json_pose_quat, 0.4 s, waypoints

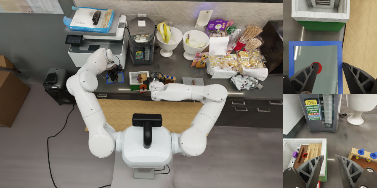R 515 -34 151, 80 10 -59, 12 -99 -1, 21. L 506 229 123, -3 -20 -98, -99 -13 6, 44. Camera -162 16 1101, 49 2 -87, 3 -100 -1
{"right": {"position": [0.515, -0.034, 0.151], "rotation": [0.030, -0.889, -0.050, -0.454], "gripper": 0.021}, "left": {"position": [0.506, 0.229, 0.123], "rotation": [0.086, 0.751, -0.653, 0.054], "gripper": 0.044}}

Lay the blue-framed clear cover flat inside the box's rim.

{"right": {"position": [0.543, -0.123, 0.120], "rotation": [0.016, -0.885, -0.033, -0.464], "gripper": 0.020}, "left": {"position": [0.502, 0.127, 0.166], "rotation": [0.088, 0.743, -0.662, 0.045], "gripper": 0.000}}
